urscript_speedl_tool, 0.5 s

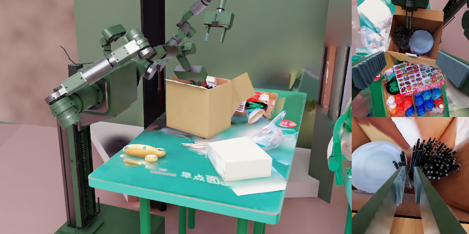R 119 594 2082, 40 77 50, 83 -8 -55, 14. L 207 382 2262, -20 90 -39, -87 1 49, 85. Camera 847, 0 34 94, 100 0 0

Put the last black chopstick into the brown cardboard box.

speedl(in_tool([0.028, 0.001, -0.152, 0.01, 0.01, 0.01]), a=5) # right
rq_move(194) # right
speedl(in_tool([0.000, 0.000, 0.000, 0.00, 0.00, 0.00]), a=5) # left
rq_move(0) # left
